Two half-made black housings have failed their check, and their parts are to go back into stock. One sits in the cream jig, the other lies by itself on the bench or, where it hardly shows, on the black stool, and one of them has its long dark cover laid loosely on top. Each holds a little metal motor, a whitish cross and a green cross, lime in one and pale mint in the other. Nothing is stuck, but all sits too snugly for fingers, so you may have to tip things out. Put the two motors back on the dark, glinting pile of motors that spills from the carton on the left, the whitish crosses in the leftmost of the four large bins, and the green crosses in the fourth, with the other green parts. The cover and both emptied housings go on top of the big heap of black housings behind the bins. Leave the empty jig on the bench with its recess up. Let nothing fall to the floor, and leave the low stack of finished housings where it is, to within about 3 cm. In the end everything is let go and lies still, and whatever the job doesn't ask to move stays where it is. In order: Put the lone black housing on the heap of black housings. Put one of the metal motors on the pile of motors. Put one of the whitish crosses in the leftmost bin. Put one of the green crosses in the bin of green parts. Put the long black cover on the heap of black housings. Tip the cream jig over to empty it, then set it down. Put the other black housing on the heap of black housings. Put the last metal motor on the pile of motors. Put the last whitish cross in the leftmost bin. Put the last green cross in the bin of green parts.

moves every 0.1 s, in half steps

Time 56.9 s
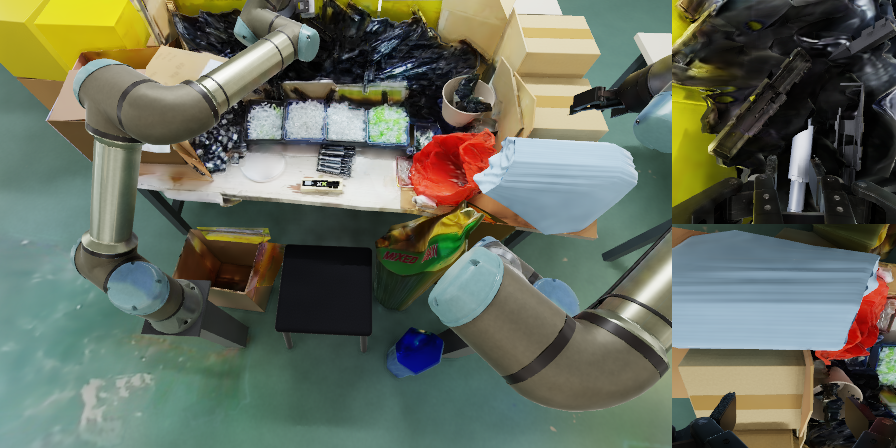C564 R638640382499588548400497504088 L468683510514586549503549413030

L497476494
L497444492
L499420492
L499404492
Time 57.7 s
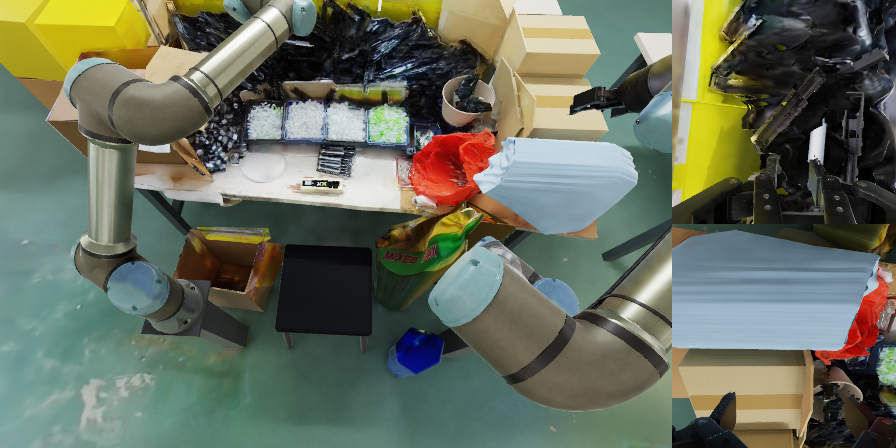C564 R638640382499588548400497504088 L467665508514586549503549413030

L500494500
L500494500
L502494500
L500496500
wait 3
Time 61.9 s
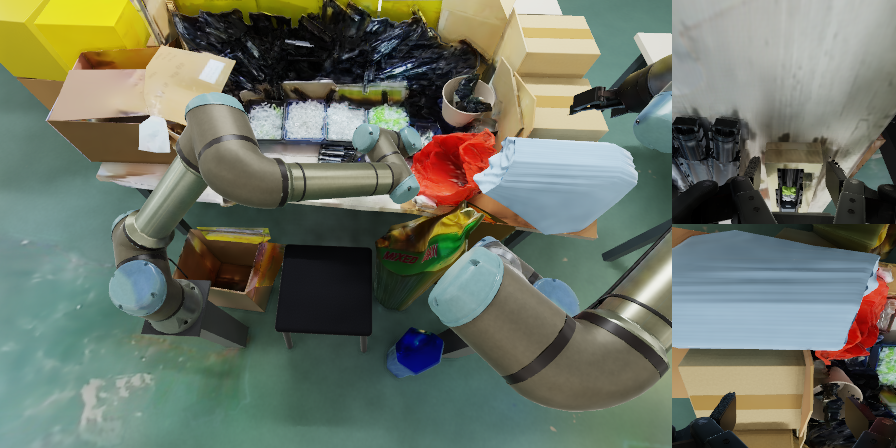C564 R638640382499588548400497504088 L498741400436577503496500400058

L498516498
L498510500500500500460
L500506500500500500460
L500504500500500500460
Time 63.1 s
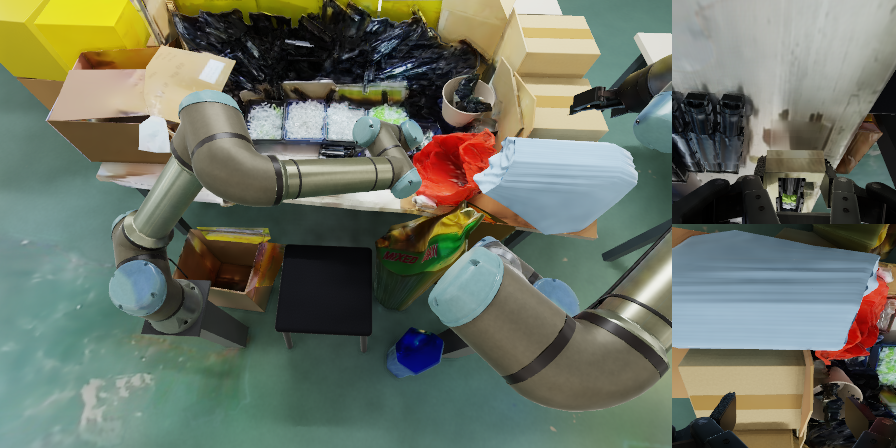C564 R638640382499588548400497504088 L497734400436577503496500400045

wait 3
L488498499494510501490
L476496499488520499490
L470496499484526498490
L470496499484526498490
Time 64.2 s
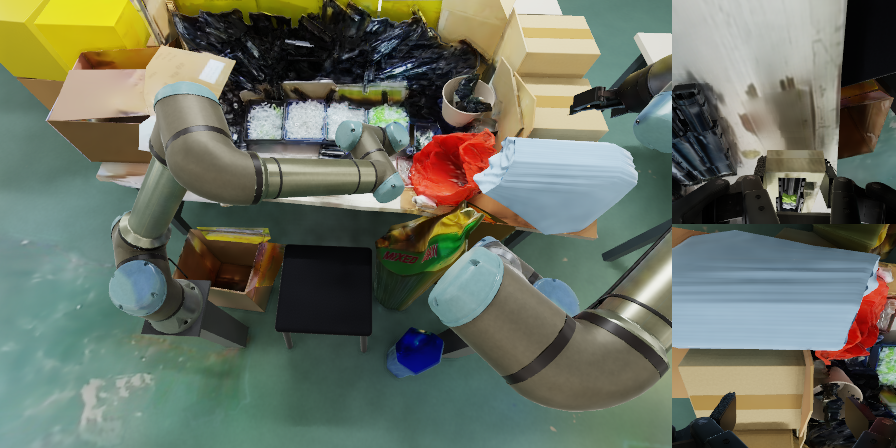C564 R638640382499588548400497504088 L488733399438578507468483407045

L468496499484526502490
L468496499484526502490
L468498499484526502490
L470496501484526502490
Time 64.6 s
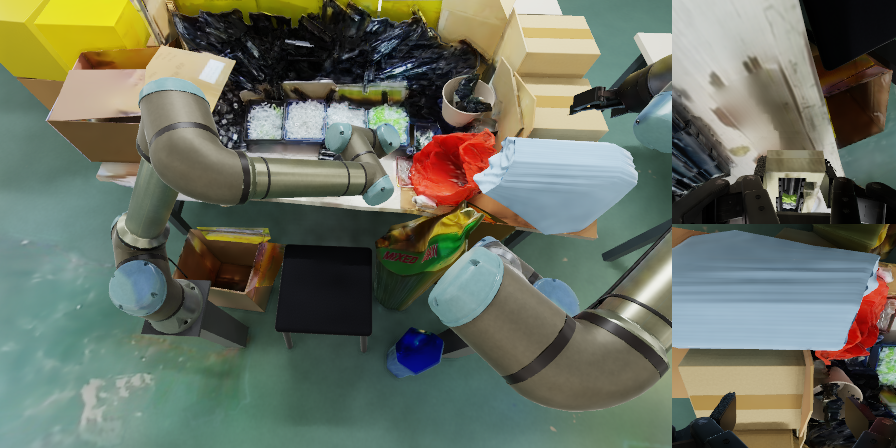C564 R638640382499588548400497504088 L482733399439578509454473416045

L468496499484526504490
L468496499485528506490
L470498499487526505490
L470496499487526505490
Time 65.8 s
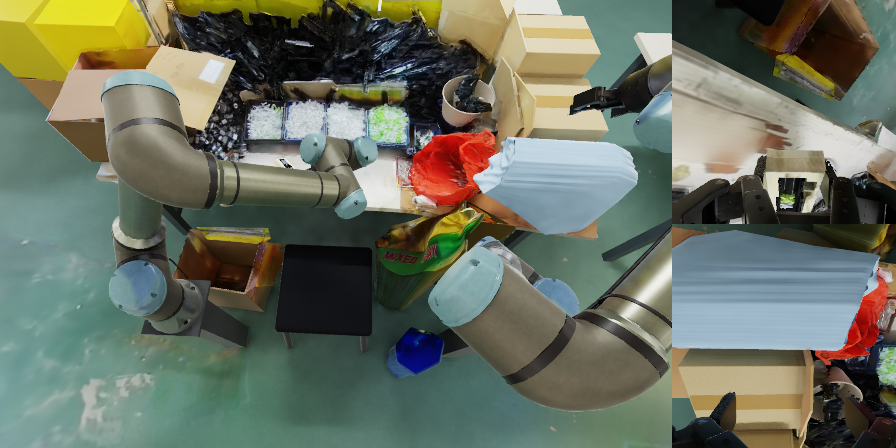C564 R638640382499588548400497504088 L466731398436574520426448458045

L472496499489526511490
L470498499489526511490
L472498499489526511490
L472496499491526511490
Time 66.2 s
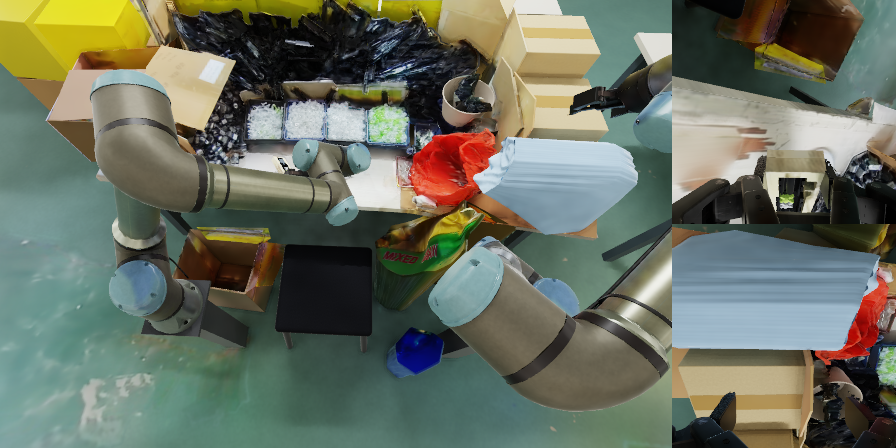C564 R638640382499588548400497504088 L460731398435571526424440474045

L472496499491528511490
L472496499491526511490
L474496499491524511490
L478496500493522511490
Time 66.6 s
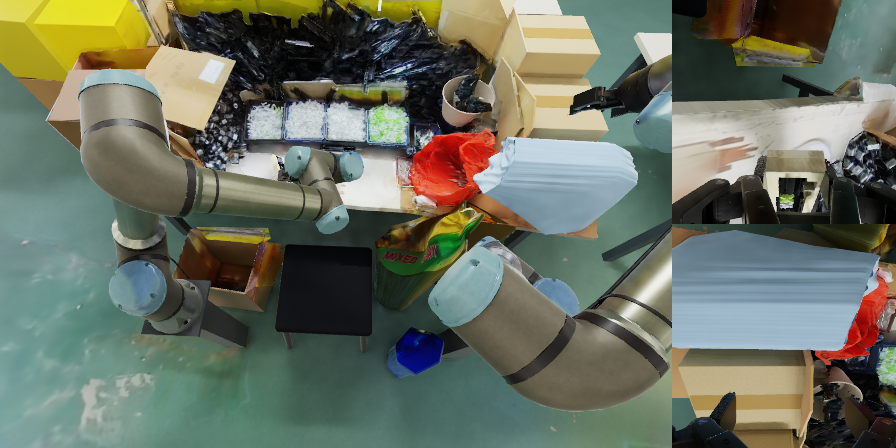C564 R638640382499588548400497504088 L455730398435568532426434489045

L480498500495522509490
L482498500495518507490
L488498499496512504490
L488498499497510506490
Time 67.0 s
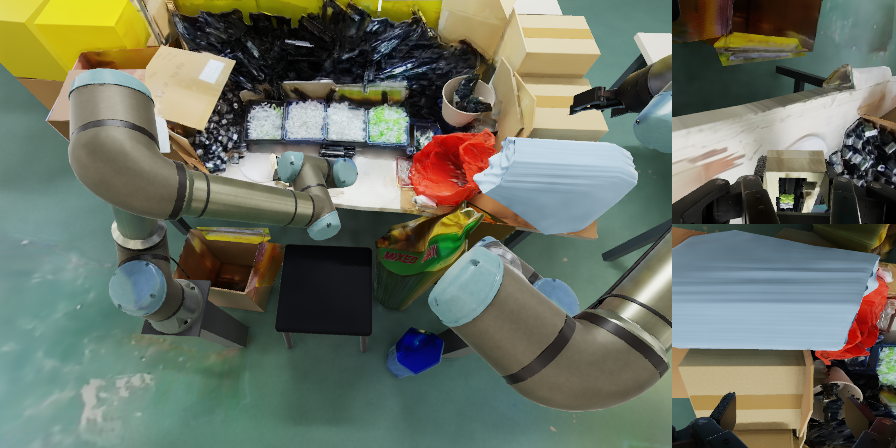C564 R638640382499588548400497504088 L452730398435567537428431499045

L490498499499512506490
L486498500497514506490
L488498499497512506490
L488498499497510506490
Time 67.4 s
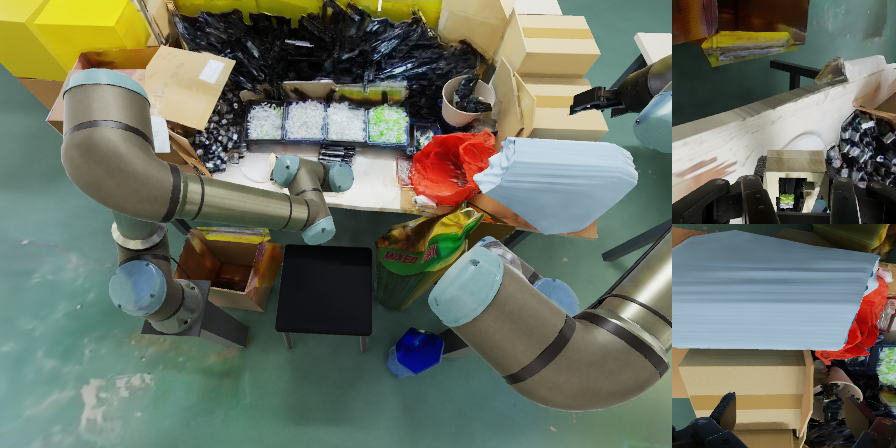C564 R638640382499588548400497504088 L450730398436565541431428505045

L492498499498510504490
L490498501498510504490
L494500501498508502490
L494500501497508508490
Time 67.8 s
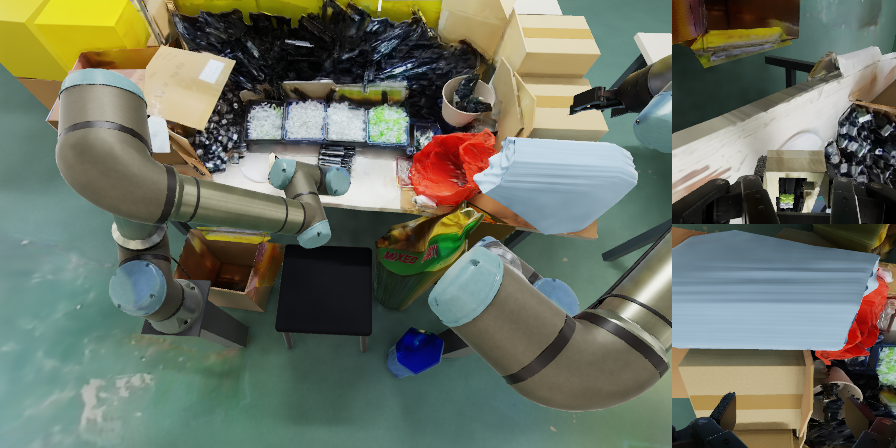C564 R638640382499588548400497504088 L448729398436564543433426510045

L494498499498508514490
L494498501498510518490
L496498500498510516490
L498498500499508512490
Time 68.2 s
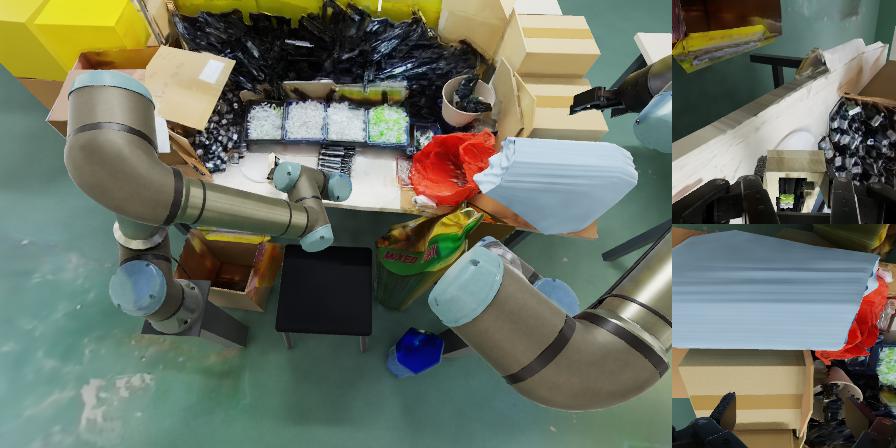C564 R638640382499588548400497504088 L447729397433558546441420515045

L498498500498508522490
L500498502498510534490
L502500502495512545490
L502500502497512545490
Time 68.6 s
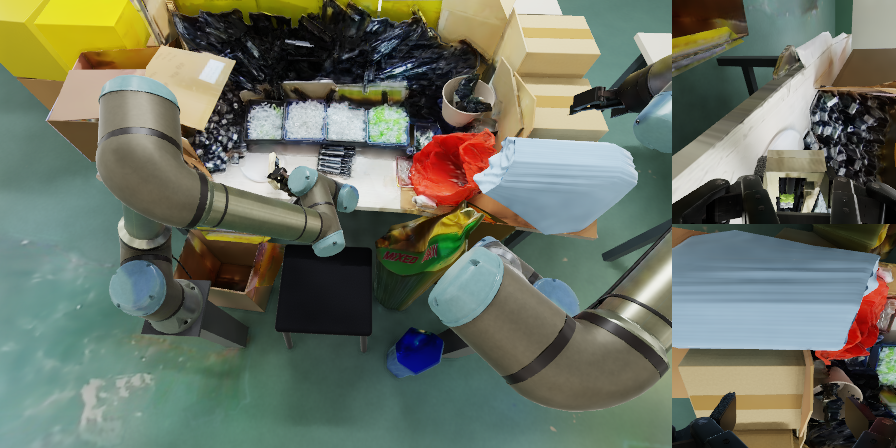C564 R638640382499588548400497504088 L447729398425543549461410519045

L502500500497510543490
L502500500497510543490
L502500500497510545490
L502500502497512545490
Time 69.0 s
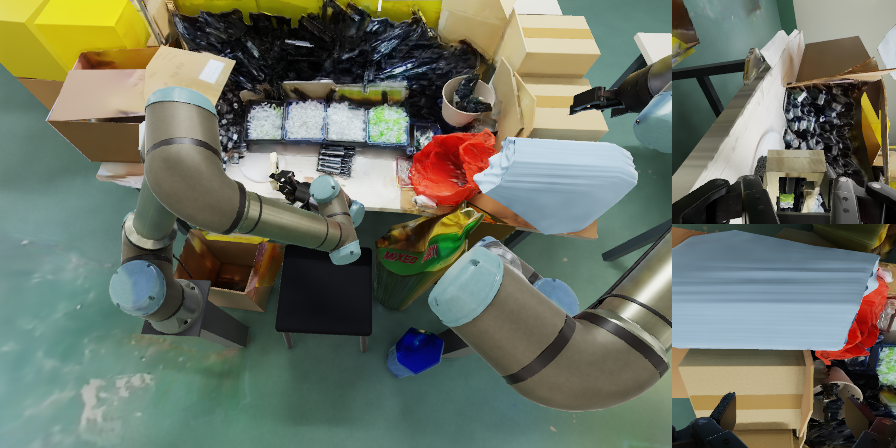C564 R638640382499588548400497504088 L447729398419525553485404523045

L502498502497512545490
L502498502495512543490
L502496500497512545490
L502496500497512545490
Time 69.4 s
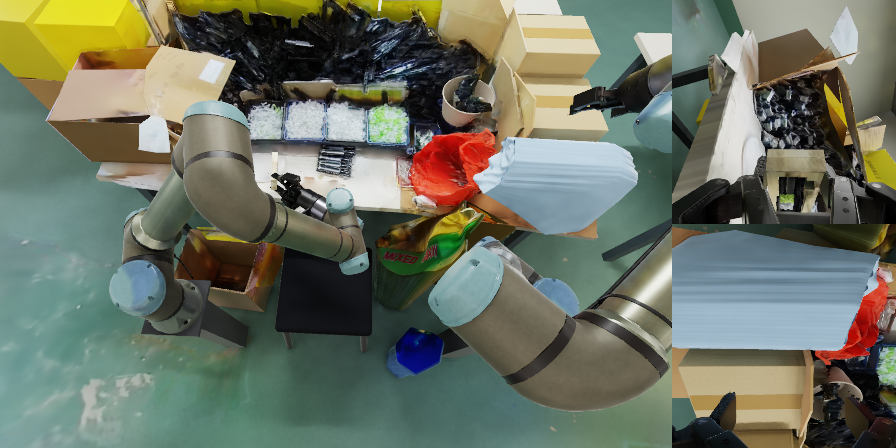C564 R638640382499588548400497504088 L447728398419504559514404525045

L502494500497512545490
L502494502497510543490
L502494502497510545490
L504496502497512545490
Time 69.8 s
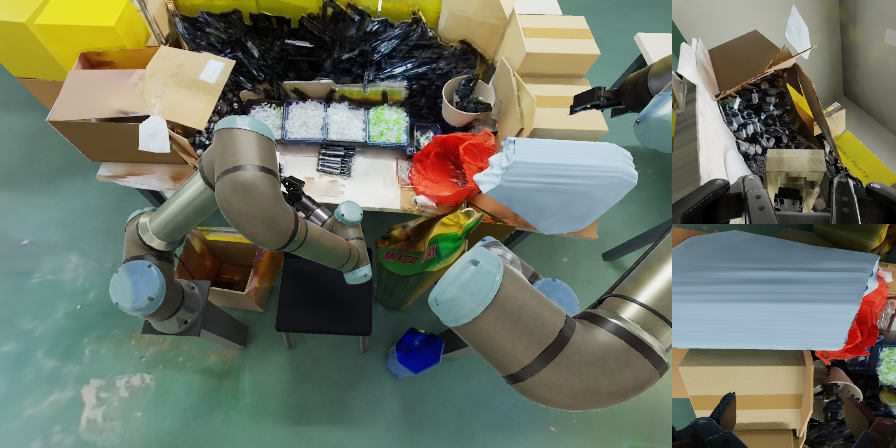C564 R638640382499588548400497504088 L447727398426481565545414525045

L502498500497508528490
L502500500499504512490
hold
hold
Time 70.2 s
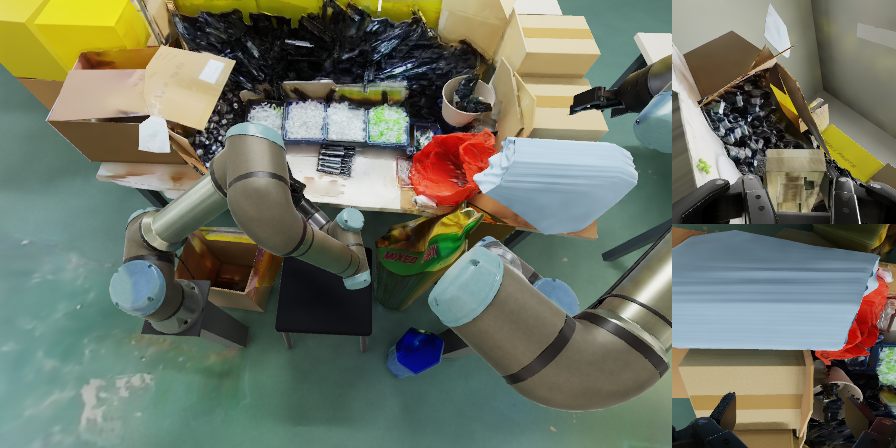C564 R638640382499588548400497504088 L447726398430475567553419524045

hold
hold
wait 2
L510494501501488488490
L520490500504478477490
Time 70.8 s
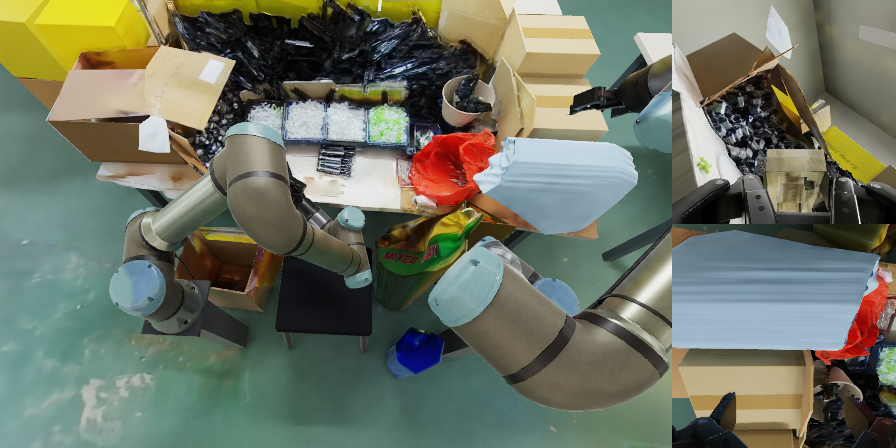C564 R638640382499588548400497504088 L448726398427477564549417526045

L518490500504480477490
L518490498508482479490
L520488500507478475490
L520490500508480479490
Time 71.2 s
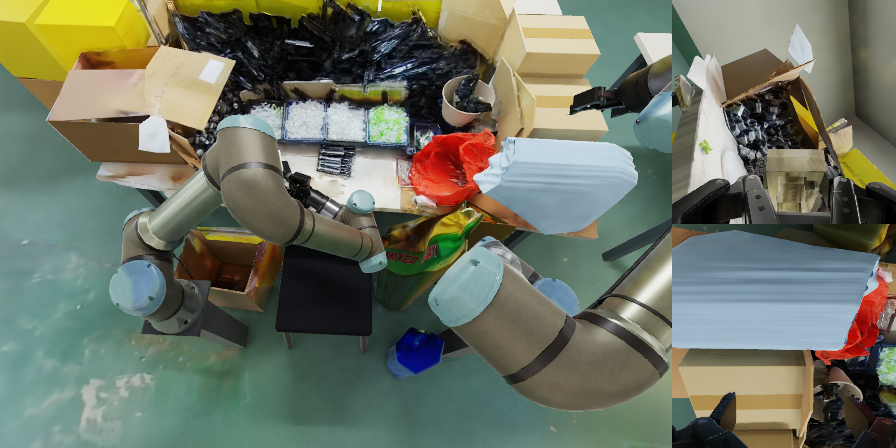C564 R638640382499588548400497504088 L452724398416486553532410528045

L518490500508480479490
L520490498510478477490
L518492500508482479490
L520494498508480479490
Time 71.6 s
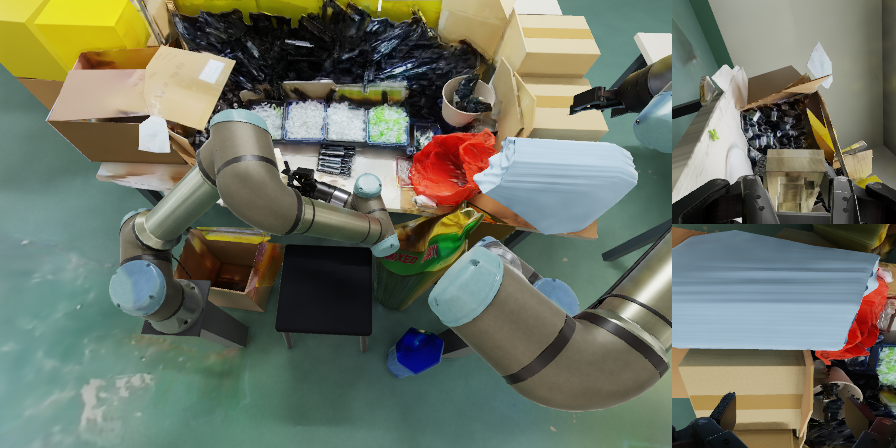C564 R638640382499588548400497504088 L455723397409494542518405527045

L524498499512478477490
L532500499517470470490
L530506499517470470490
L530506499517470472490
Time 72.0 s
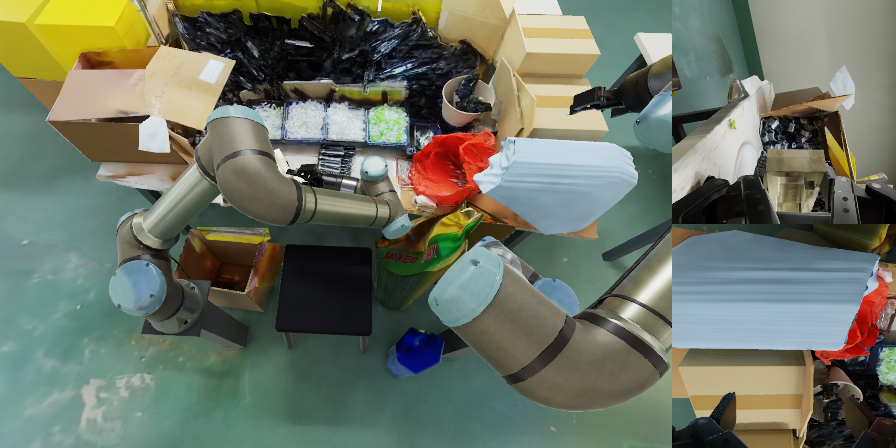C564 R638640382499588548400497504088 L460723397404506527499402520045

L530506501519470472490
L530506499521472472490
L530506499521472472490
L532504499523472473490
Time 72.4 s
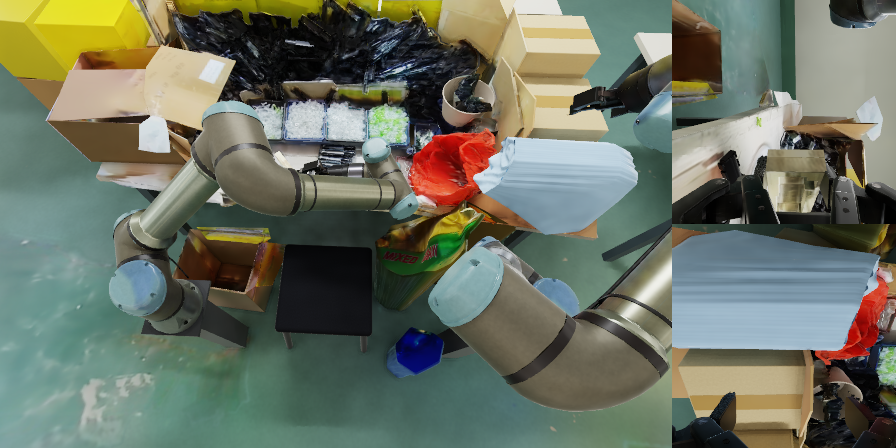C564 R638640382499588548400497504088 L466724397403523509477403503045

L534502500523470473490
L532504501525472475490
L532506501525472475490
L532504501528472477490
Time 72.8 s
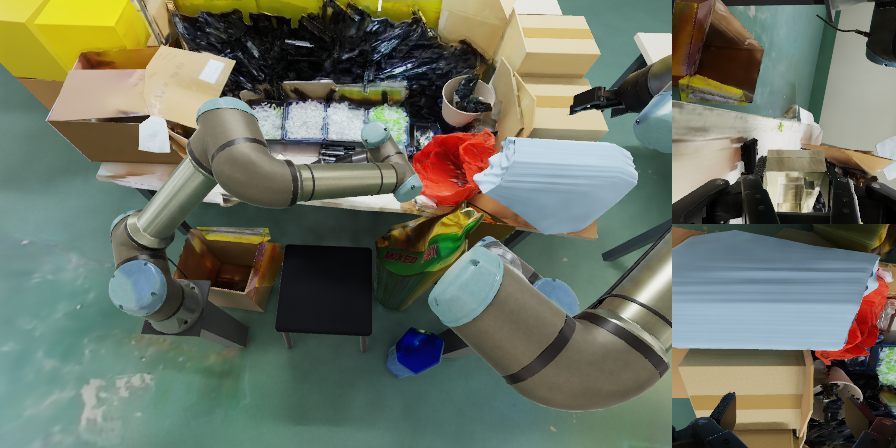C564 R638640382499588548400497504088 L472725397407538497463409483045

L534504500528472477490
L532506501528472479490
L534504500530472479490
L534504502530472479490
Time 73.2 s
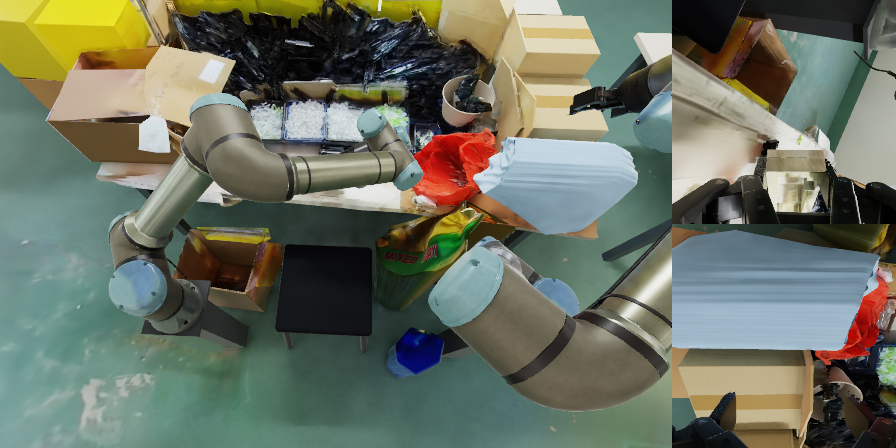C564 R638640382499588548400497504088 L477727397415551489457419460045

L534504502532472480490
L534506502532474482490
L534506500533472484490
L520502500521484490490
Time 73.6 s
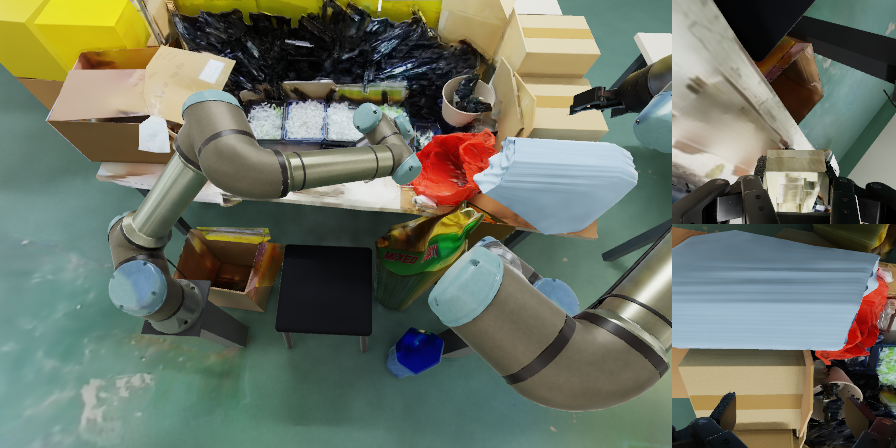C564 R638640382499588548400497504088 L484728397423562486458434438045

L518506500519484492490
L520508502523482491490
L522510500521482492490
L522508500523482491490
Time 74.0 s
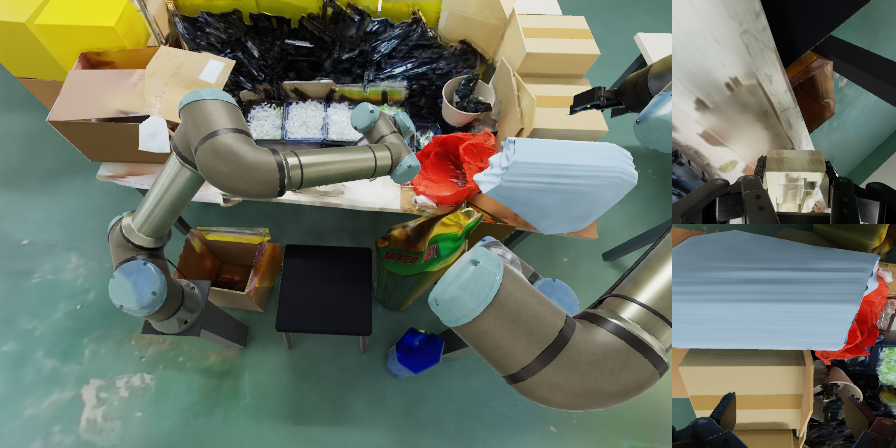C564 R638640382499588548400497504088 L487730397428568487462445426045

L524510499525482491490
L522508500523484493490
L522508500523484493490
L524510499526482495490
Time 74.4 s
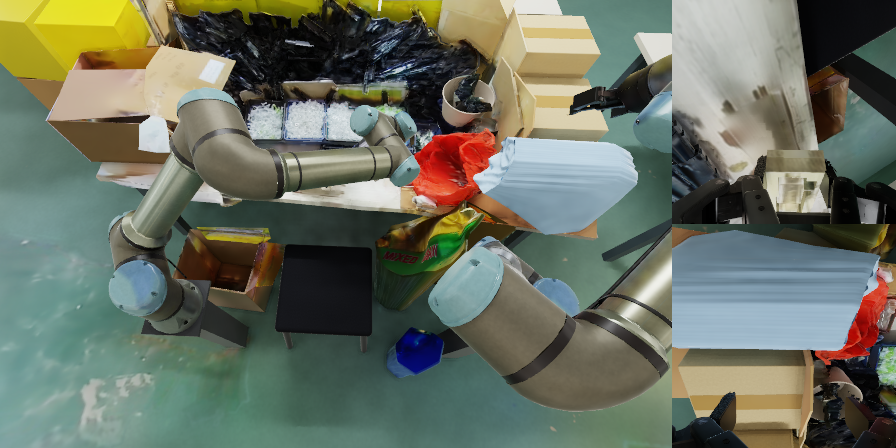C564 R638640382499588548400497504088 L491732397432572490469458415045

L522510500524484495490
L522510500524484495490
L524512501526482495490
L522510502524484495490
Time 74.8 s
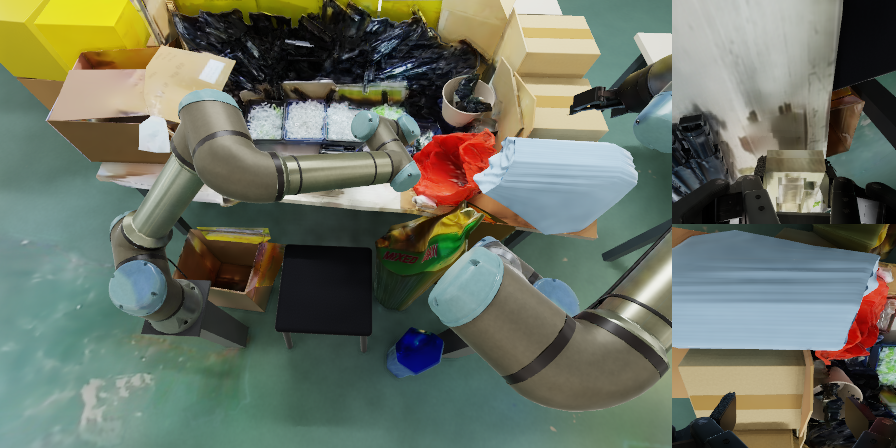C564 R638640382499588548400497504088 L495734398435575493477472407045

L520510502522486498490
L522516500524484499490
L522518500524482499490
L522518500524484499490
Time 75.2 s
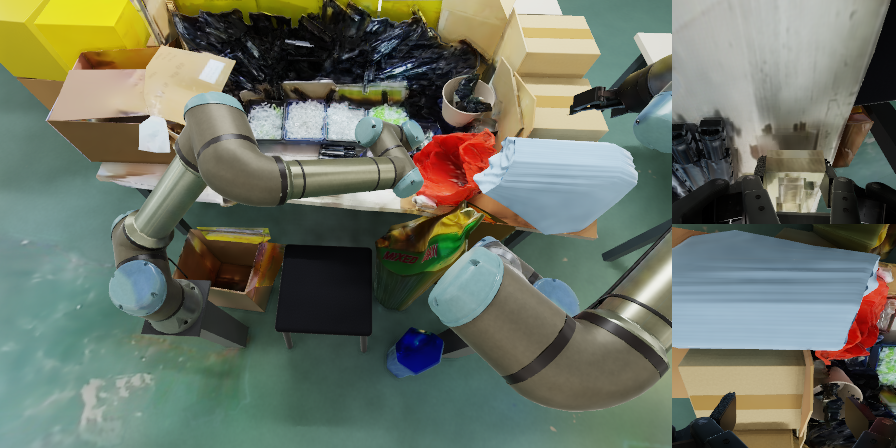C564 R638640382499588548400497504088 L499736398436577498488487402045

L524518501526484499490
L524518501526484501490
L514520500514490500490
L506524499
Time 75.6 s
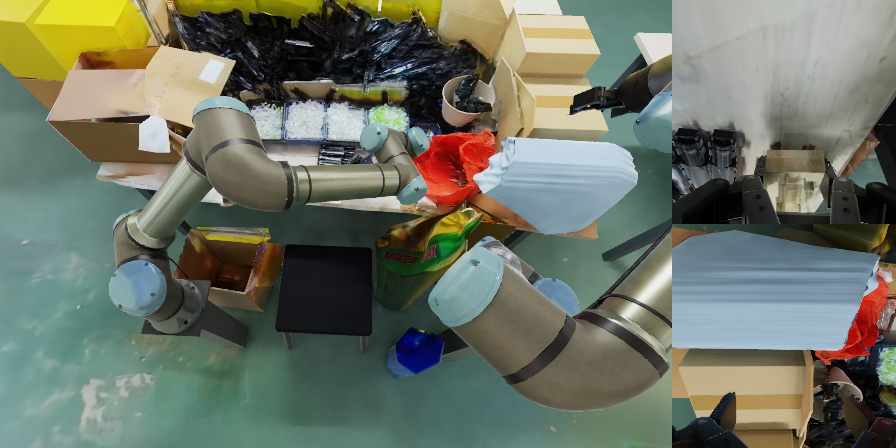C564 R638640382499588548400497504088 L502739398436577503496500400045

L502522500
L500516500
L498508500
L498504500
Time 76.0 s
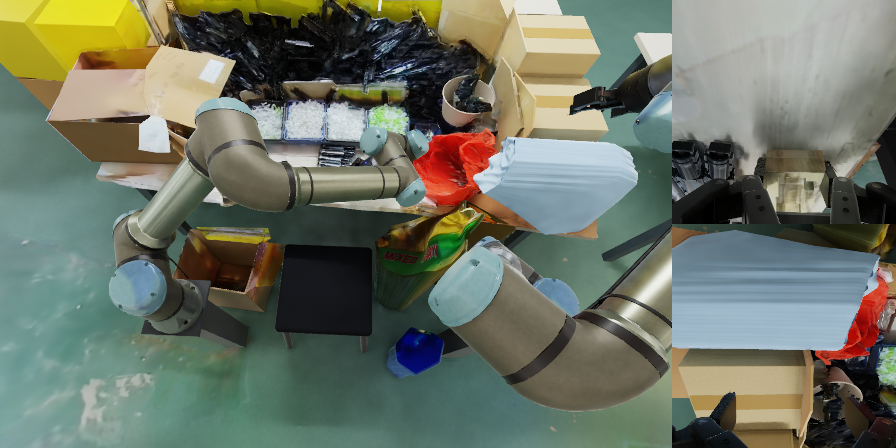C564 R638640382499588548400497504088 L502742398436577502496500400045

L498504500500500500520
L500502500500500500520
L500500500500500500520
L498498500500500502514
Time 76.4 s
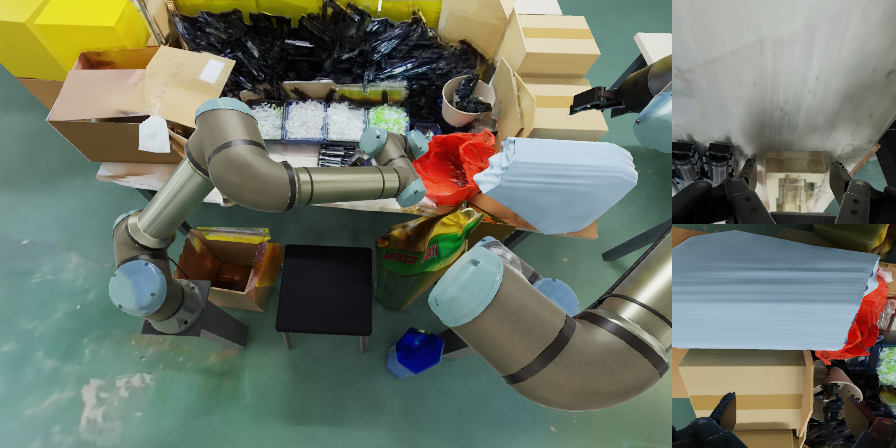C564 R638640382499588548400497504088 L502742398436577502496500400064

L500488500
L500478500
L502448500
L502422500
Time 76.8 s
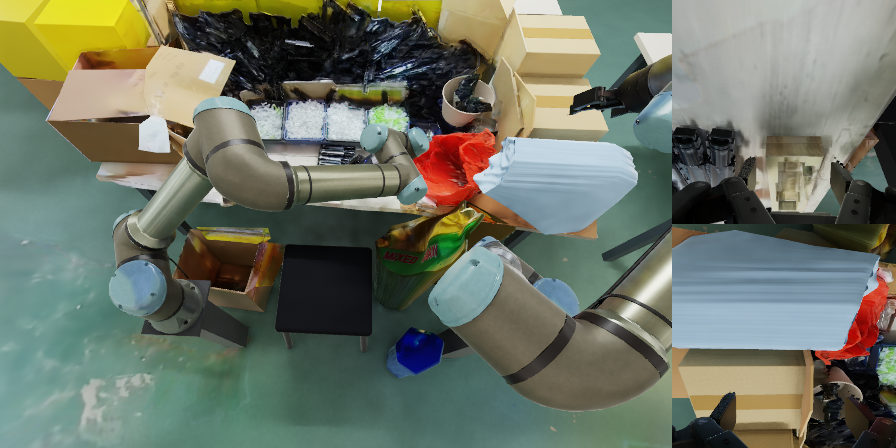C564 R638640382499588548400497504088 L502739398435576502496499400065

L504408502
L504410500
L504442500
L502472500
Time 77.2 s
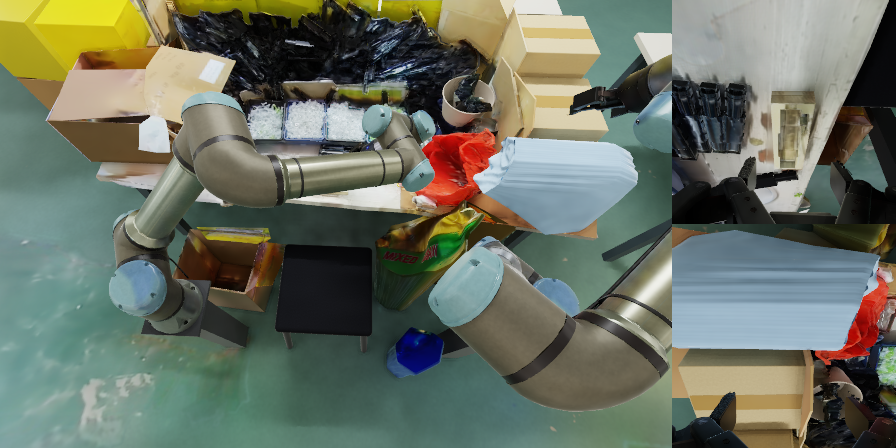C564 R638640382499588548400497504088 L502724398435576502496500400065

L502496500
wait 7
L500500502502498498500
L496504502506494495500
L489508505509486493500
L479512508515476490500
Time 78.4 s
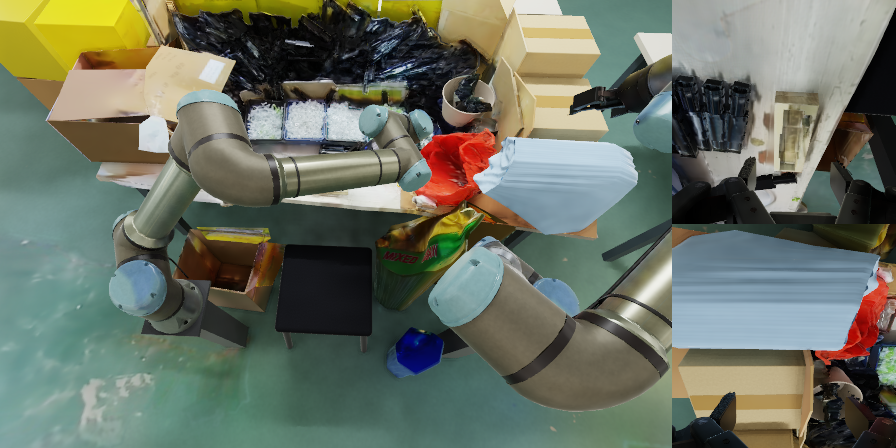C564 R638640382499588548400497504088 L501724398438578502501504400065

L473514511519466486500
L467516512522458483500
L463518514524452481500
L457520515526446479500
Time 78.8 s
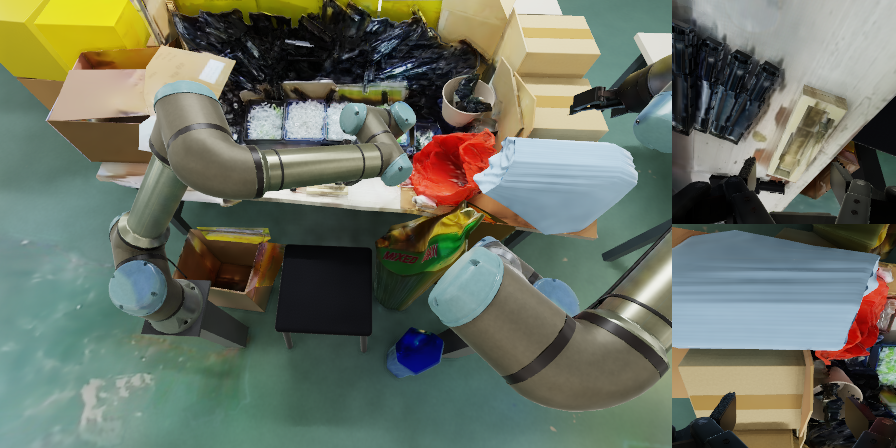C564 R638640382499588548400497504088 L496727401447584499529517406065

L453520513528442477500
L449520512528436477500
L447520510528434477500
L443518510526430477500
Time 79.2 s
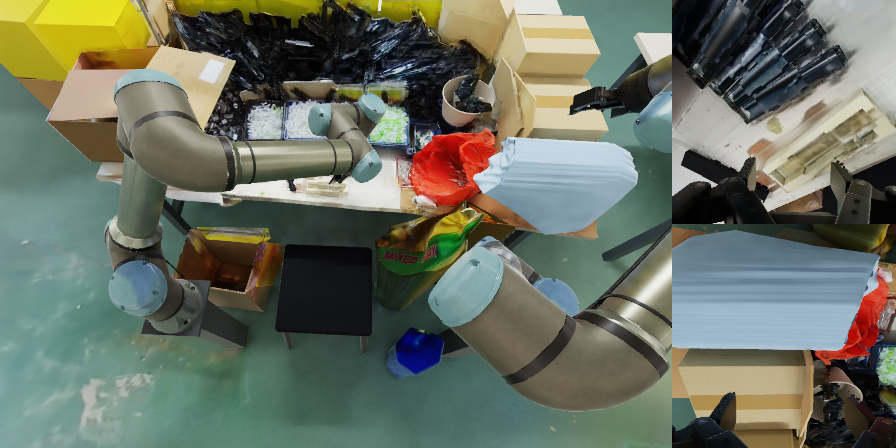C564 R638640382499588548400497504088 L487731403461592496566525429065

L440516506526430477500
L440514504522428478500
L440514501520430478500
L440512501518432476500
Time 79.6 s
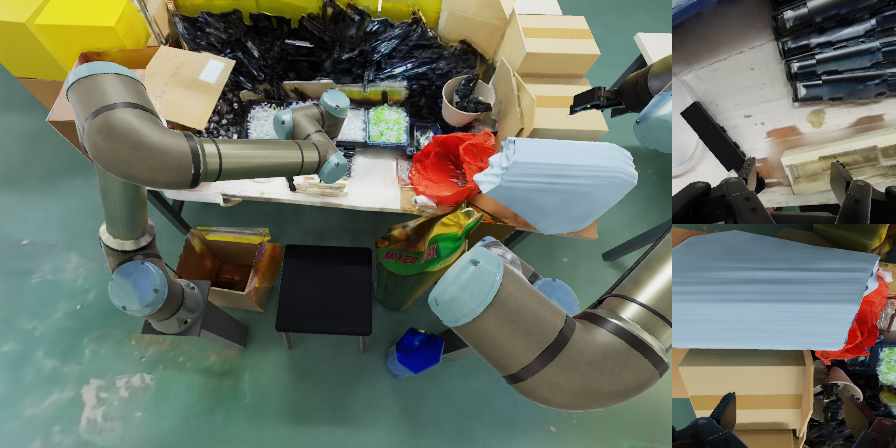C564 R638640382499588548400497504088 L478733404475597495590521463065

L441510496516436478500
L443508494514438478500
L449506493510444481500
L453506493508450483500
